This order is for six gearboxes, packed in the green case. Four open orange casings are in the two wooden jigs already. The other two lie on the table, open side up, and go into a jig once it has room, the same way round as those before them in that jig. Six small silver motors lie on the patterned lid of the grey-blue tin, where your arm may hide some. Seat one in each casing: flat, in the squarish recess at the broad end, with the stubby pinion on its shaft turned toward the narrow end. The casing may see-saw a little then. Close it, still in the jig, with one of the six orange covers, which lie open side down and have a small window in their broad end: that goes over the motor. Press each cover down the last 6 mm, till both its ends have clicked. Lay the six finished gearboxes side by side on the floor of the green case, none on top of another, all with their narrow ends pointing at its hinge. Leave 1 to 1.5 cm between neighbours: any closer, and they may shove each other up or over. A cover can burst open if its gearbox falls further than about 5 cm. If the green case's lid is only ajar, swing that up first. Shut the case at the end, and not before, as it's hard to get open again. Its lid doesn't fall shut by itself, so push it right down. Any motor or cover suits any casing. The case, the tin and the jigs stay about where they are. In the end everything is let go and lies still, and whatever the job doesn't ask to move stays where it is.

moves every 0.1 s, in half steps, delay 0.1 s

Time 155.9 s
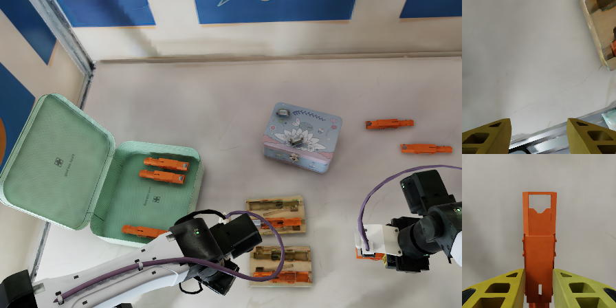C562 R550700291478598499504501600018 L461697282500600503597501474040

R357500568500510498490 L357494495498344504500
R357500570502510498490 L363496493492354505500
R357502570504508496490 L367498493490362505500
R359504568504508496490 L379500488486376505500
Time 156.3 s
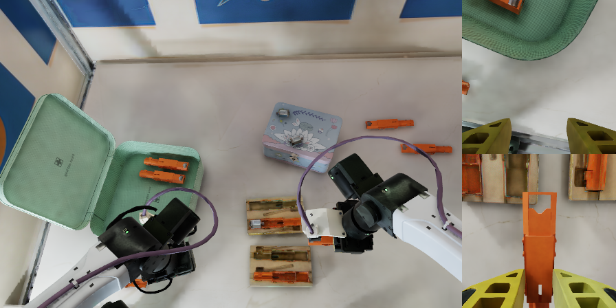C562 R528698299477597498500502600018 L442696286501600507591496541040

R363506565504506494490 L386502483486388503500
R386510557504506494490 L396510480484400501500
R409514545503506492490 L402516480484408497500
R450526526499506488490 L415520471486418495500
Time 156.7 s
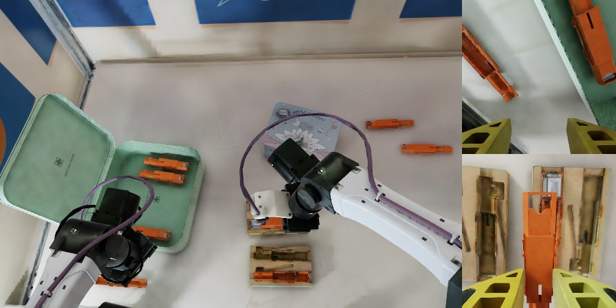C562 R505695308474596500497500600018 L422696288498600506552496585040

R477536516499506486490 L429524466487426493500
R499550508497506486490 L455526464489446493500
R508558505499506486490 L471526468495458492500
R508560505499506488490 L490526479498476494500
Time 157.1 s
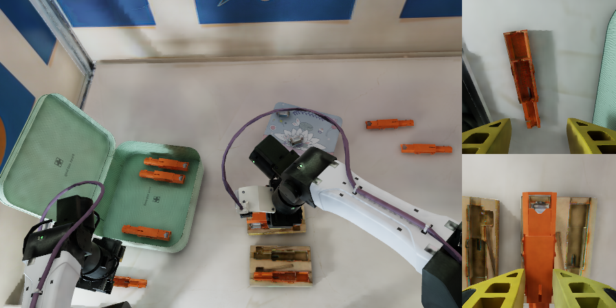C562 R501697309474597499497500600018 L411700282497600500519500598040

R508564505499506488490 L499528488500486494500
R508560503499506488490 L506520496500494494500
R508554505501506488490 L506510500500496494500
R506546505501506490490 L506502502500496494500
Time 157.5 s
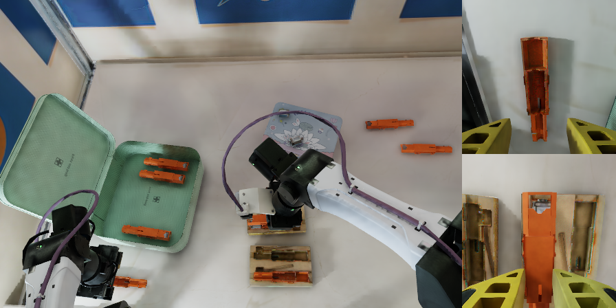C562 R502699309475597498498501600018 L410704281497600501514500599040

R508542505501506490490 L506502500500498494500
R508542503501506490490 L508502499498498494500
R508542503499504490490 L508502497498498494500
R508538501499504490490 L508502497498498494500
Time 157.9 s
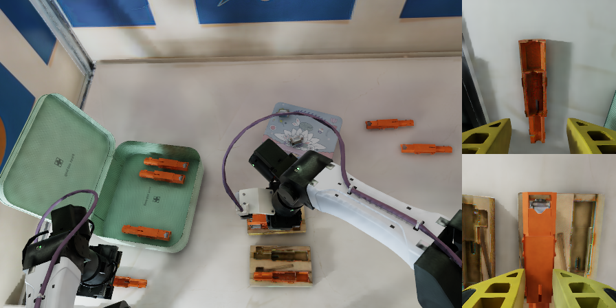C562 R502702309477597499499501600018 L410704281497600501514499599040

R504524502500502494490 L506502498498498494500
R502508502 L504502498
L502500496
hold
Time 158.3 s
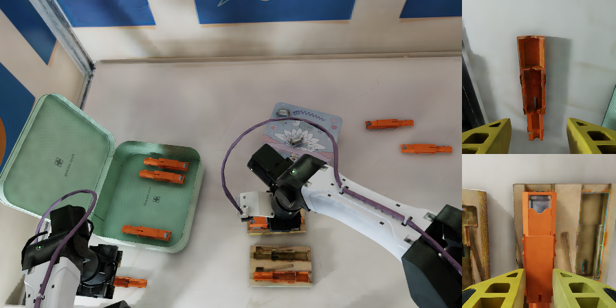C562 R503705310480598499500501600018 L410704281499600502513498599040

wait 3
R498500500 L502502498
L502504496
R498504502 L502516494
R496508502502498500490 L501528492498498500500
R498512502 L500534494
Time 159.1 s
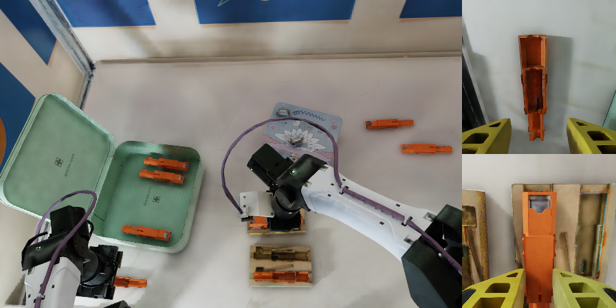C562 R503705310480598499500501600018 L411705280500600500513500599040

R498516500 L498530500
R500520498 L495526508
R502522498 L495528510
R506524496498500496490 L495526510
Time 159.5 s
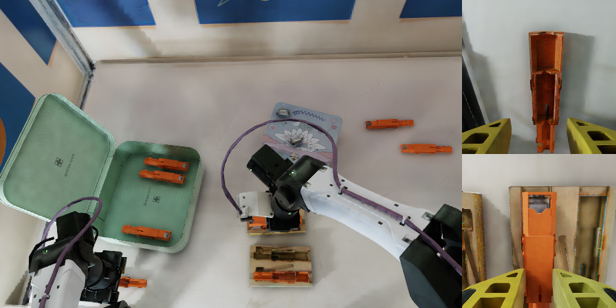C562 R502706310479598500500500600018 L411709278500600499512501599040

R511526493496500494490 L495524510
R519536488493500491490 L495516512
R527546482491500487490 L495508512
R534556477489500483490 L495504510
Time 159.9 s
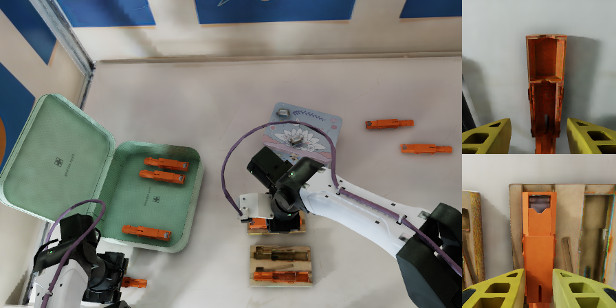C562 R503708310480598499500501600018 L411712279500600500512500599040

R540564473486500479490 L497504508
R538558473486500479490 L496504506
R538558473486500479490 L496504506
R538558473486500479490 L496504504
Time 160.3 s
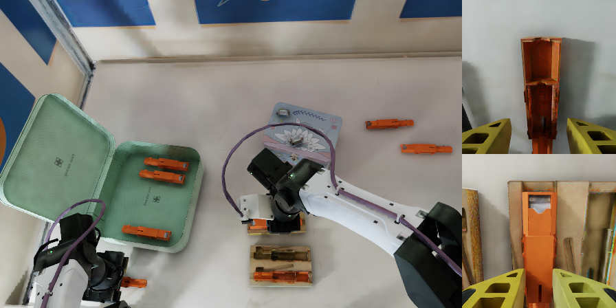C562 R503709309480598499500501600018 L411712280500600501512499599040

R538558473486500479490 L498502502
R536556473486500481490
R534554475486500481490
R521536484491500489490
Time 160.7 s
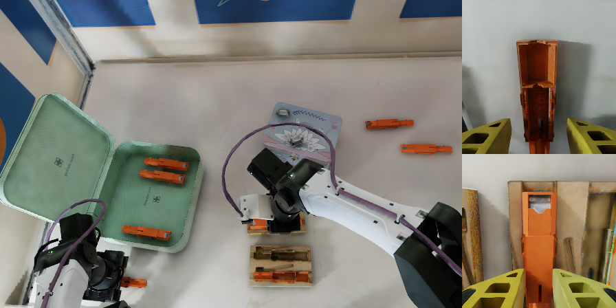C562 R503709309480598499500501600018 L410712280499600501512499599040

R507520493496500496490
R502512498498500500490
R494504502500500502490
R496504502
R498504502
R498506502
R498506502
R498504502
R498504502
R498506502
R498504502
R498502502 L500500500500500500471
R498498502 L500500500500500500471
R498498502500500500515 L500500500500500500484
R498498502500500502515 L500500500500500500490
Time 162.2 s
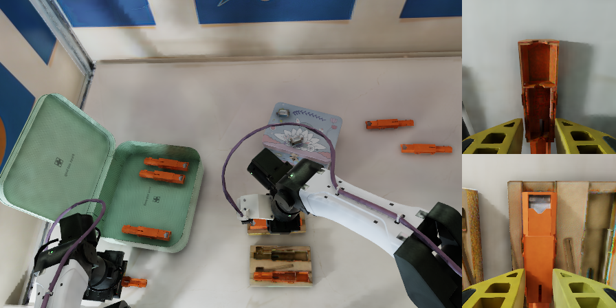C562 R503709309480598499500501600020 L410712280499600501512499599022

R496498502500500502511 L500500500498500500490
R496498502 L500500500500500500490
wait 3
R498498502
R500484500 L500490500
R502472498498500498500 L500478500
R502446498 L500454500
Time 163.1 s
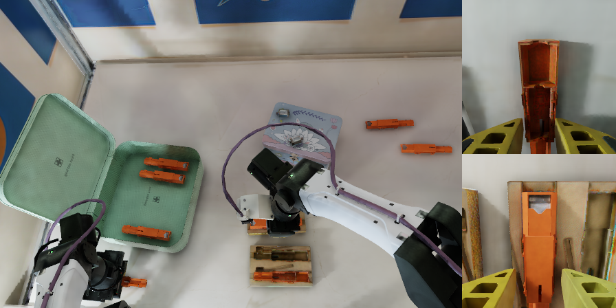C562 R503708310480598499500501600031 L410712280499600501512499599022

R504422496 L502430500
R510428499498500500508 L507428511500508500490
R516438505498502500508 L517442515500516500490
R523448538501506508505 L539448517498534500490
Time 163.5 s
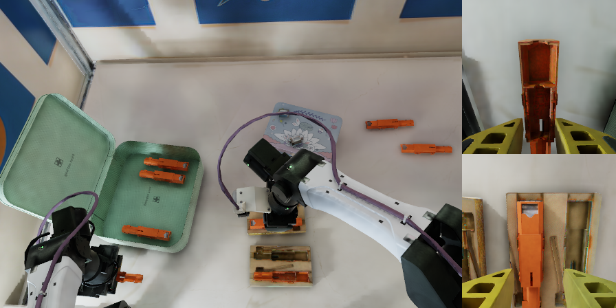C562 R501701311480598500500500600038 L411704282499600503515498599022

R526450570505508516500 L556444526498548500490
R529452614508512525500 L572432522500562502490
R527458636511512531500 L579426514500570504490
R520466649509512535500 L586428491500578506490
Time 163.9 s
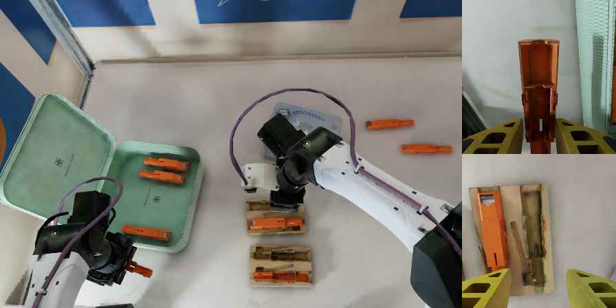C562 R506694327471596507510495599039 L422696288500600505548495588022

R516470651509510537500 L584428477499580508490
R509466656511508541500 L586440475501590512490
R507462656514506543500 L587450483503596516490
R504460646514506543500 L594468496505608518490
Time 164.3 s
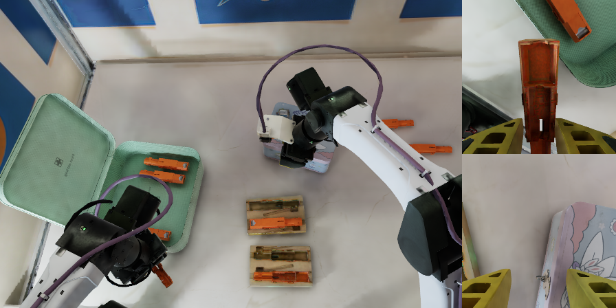C562 R511691354457589516522493597039 L440687285503600507584494553022

R503462634513504541500 L603480512508620521490
R502474598509502533500 L616484525512630521490
R499486568504500528500 L629484536515638517490
R494504531497496518500 L640484545517644511490
